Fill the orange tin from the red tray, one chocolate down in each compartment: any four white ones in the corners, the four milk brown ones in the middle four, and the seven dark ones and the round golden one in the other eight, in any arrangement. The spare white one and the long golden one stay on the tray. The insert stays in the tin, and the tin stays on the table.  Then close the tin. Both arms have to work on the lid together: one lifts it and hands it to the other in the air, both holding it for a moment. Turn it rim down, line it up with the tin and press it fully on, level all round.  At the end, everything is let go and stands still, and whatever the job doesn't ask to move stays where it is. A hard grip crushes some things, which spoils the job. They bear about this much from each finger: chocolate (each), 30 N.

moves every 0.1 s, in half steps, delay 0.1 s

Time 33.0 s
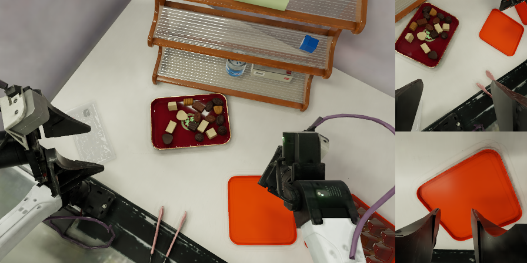C574 R547664267515595529588501452037 L458613278584544532545476414087

R439490577523504488500
R439486577523504488500
R437488578523504488500
R436490576523504488500
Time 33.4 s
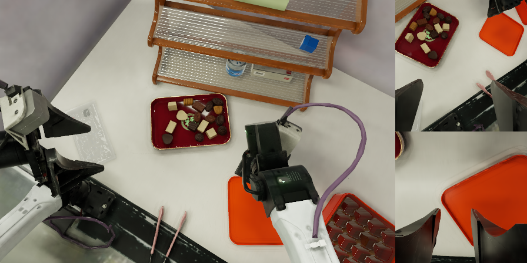C574 R535665275517592534589501454037 L458613278584544532545476414087

R435492574523504488500
R435492574523504488500
R435490574523504488500
R433490575524502490500
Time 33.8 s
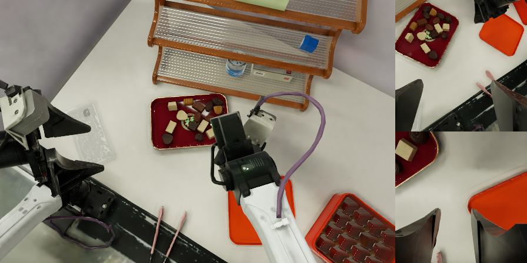C574 R525667281518590539590501456037 L458613278584544532545476414087

R434490572524502490500
R436490571524502490500
R436488569523502491500
R438488568523502491500
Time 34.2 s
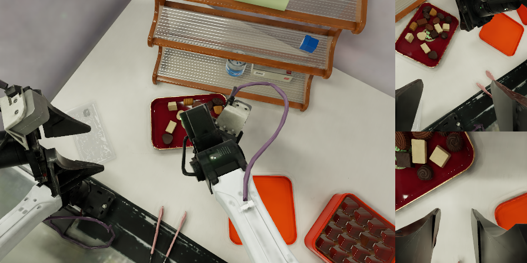C574 R513668289519588544591501458037 L458613278584544532545476414087

R441488566522504489500
R443490560520504490500
R447490555519504489500
R452492548516502488500
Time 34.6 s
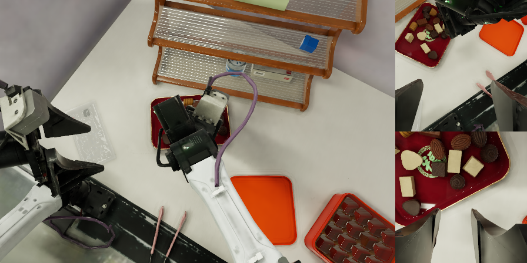C574 R502669297520584550592503460037 L458613278584544532545476414087

R457494545516502488500
R459494544514502489500
R464500541513504490500
R465504539513504490500
